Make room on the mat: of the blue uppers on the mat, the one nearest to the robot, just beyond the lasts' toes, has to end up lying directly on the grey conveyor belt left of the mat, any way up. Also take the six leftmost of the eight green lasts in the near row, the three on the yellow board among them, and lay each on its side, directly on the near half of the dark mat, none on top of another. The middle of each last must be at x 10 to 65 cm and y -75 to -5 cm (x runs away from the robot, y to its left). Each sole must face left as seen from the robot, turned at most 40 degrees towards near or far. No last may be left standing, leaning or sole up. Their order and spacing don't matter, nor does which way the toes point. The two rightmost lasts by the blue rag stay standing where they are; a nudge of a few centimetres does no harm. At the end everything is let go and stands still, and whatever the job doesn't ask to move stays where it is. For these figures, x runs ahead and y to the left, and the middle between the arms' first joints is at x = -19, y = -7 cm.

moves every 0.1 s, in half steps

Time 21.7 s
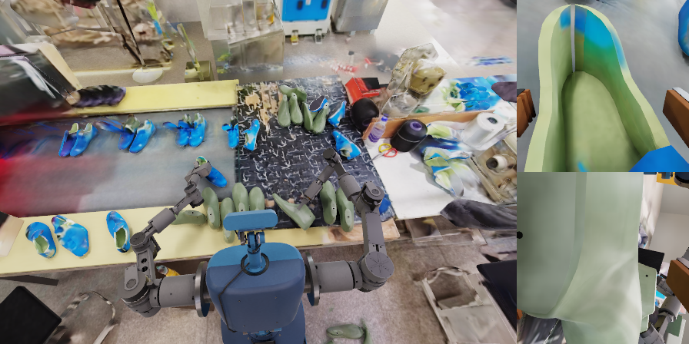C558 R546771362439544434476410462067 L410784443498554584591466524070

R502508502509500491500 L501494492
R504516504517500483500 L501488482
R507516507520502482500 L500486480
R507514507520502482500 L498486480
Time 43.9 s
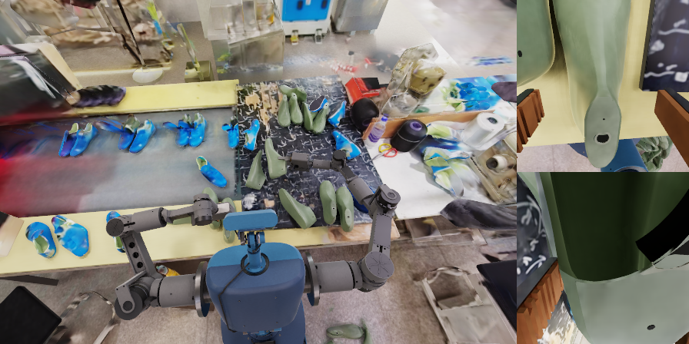C558 R523753426406520528476404489044 L455760347512599511598486513060

R498526500 L502520500
R500524500 L502520500
R500524500 L502520502
R498526500 L502520500
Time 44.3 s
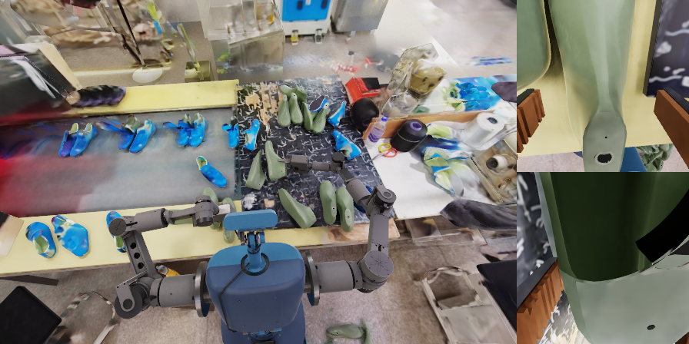C558 R523759427406520528476404489044 L455765347512599511598486513060

R498526498 L502520500
R500526498 L504520500
R500526500 L504520500
R498526500 L502520500
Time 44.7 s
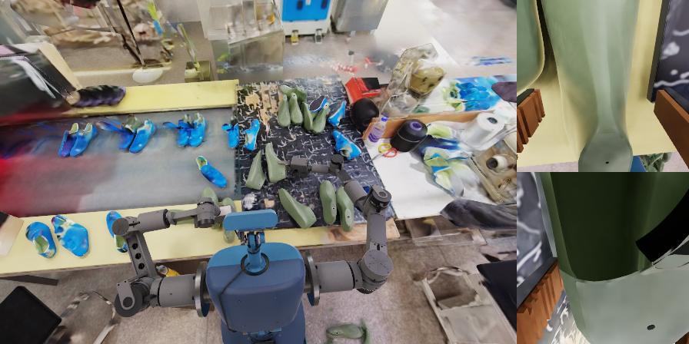C558 R523765427406520528476404489044 L455769347512599511598486513060

R498526500 L502522500
R498526500 L504522500
R498526498 L504520502
R498514498502498500525 L502510500500500500460
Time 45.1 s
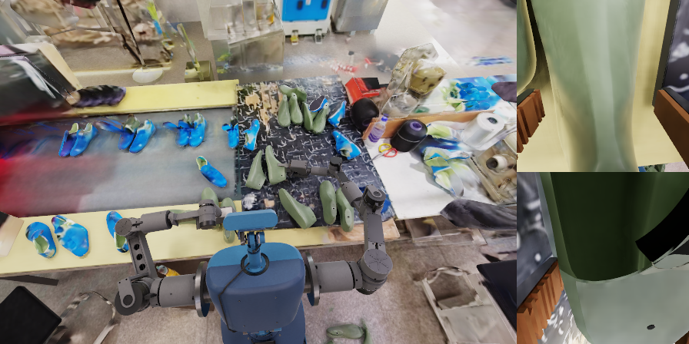C558 R523770427406520528476404489048 L456773347512599511598486513050

R498502500502500500525 L500502500500500500460
R498500500500500500514 L500500500500498500461
L500500500500500500461
L500500500500500500461
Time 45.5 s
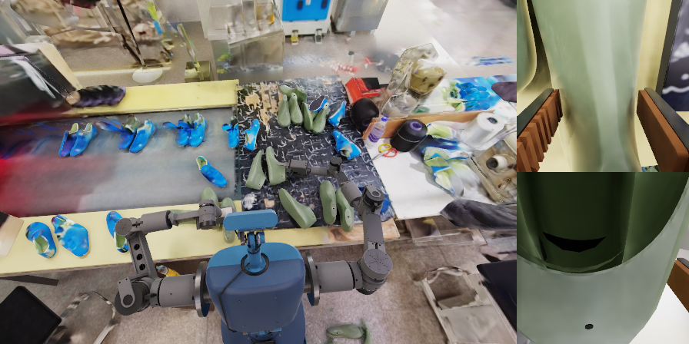C558 R523769427406520528476404488068 L456773347512599511598487513040

hold
R500508498495500484500 L502490500
R502516498491500467500 L502478500
R508514501493500463500 L500474500
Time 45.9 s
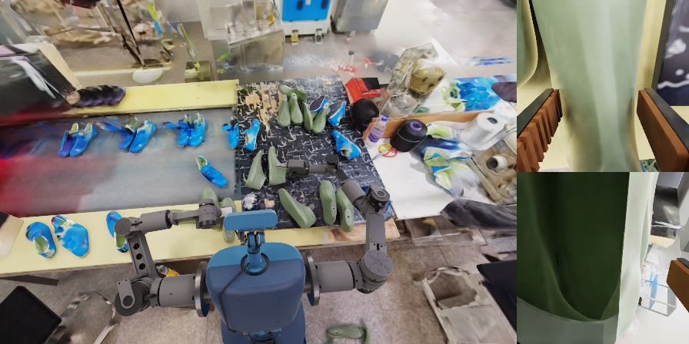C558 R522772426410535526462408493068 L456771347512599510598487513040

R506514500493500463500 L500474502
R514508499496500480500 L500474502
R524500496 L500476500
R527500494 L500476500
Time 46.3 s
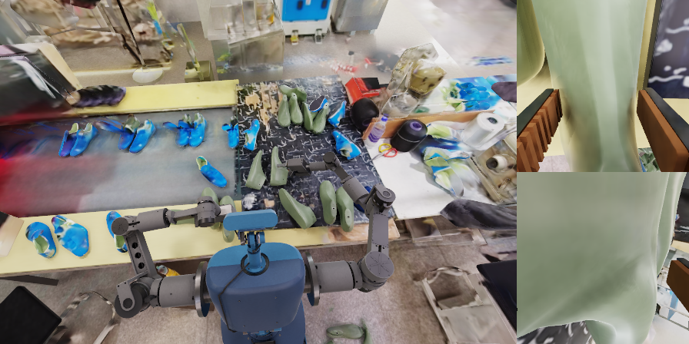C558 R526773425415547525451413496068 L456765347512599510598487513040

R527500494 L500474500
R539476491 L537460517500484500490
R551450488 L573446534502466502490
R511444461505496484500 L583444535502464502490
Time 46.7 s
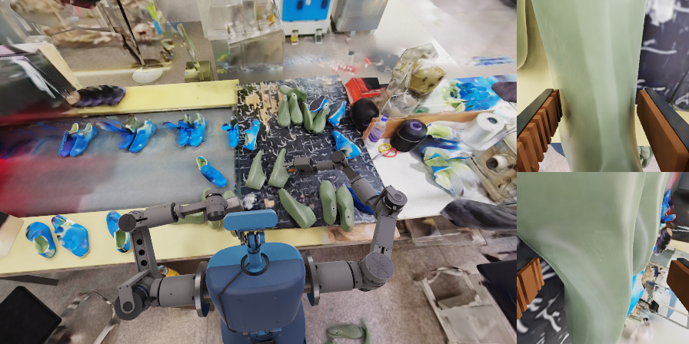C558 R532766421416548524449414495068 L466756352510599513595487530040

R467446433510490471500 L583444535502466502490
R479466462509492483500 L549470518500482502490
R499492494504498496500 L512496501
hold
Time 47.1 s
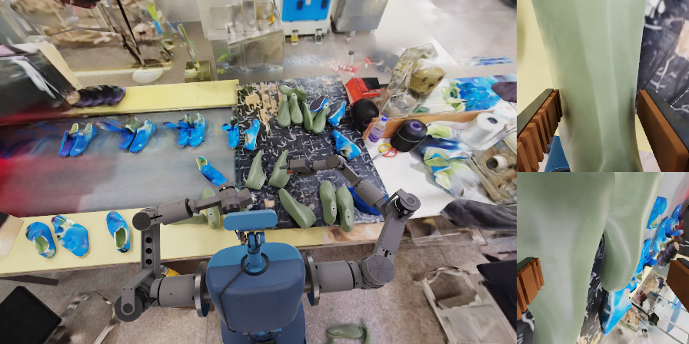C558 R529760414420555523441420489068 L474750355507599513591488541040

hold
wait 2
L509506507
L531524519500494500490
L552544526500488500490
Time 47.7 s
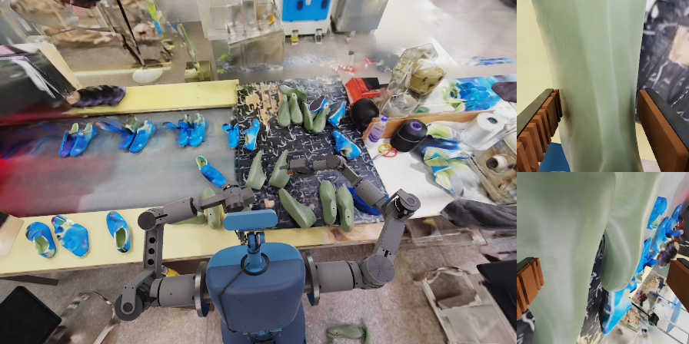C558 R529760414420556523441420489068 L479754358507599514589488544040

L562556525500486500490
L557554517500488500490
L536538507500492500490
L514516501
